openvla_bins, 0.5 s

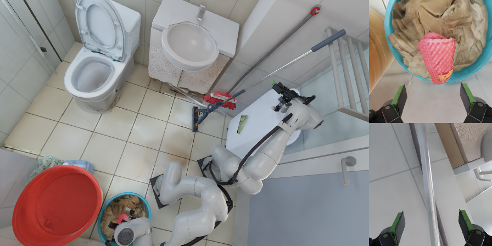R 555 -251 1056, -38 -75 53, -81 -1 -59, 88. L -397 649 1062, -38 39 84, 85 50 16, 87. Camera 1599, 24 -36 -90

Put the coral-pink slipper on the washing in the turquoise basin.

128 128 128 128 128 128 255 128 128 126 128 128 127 255
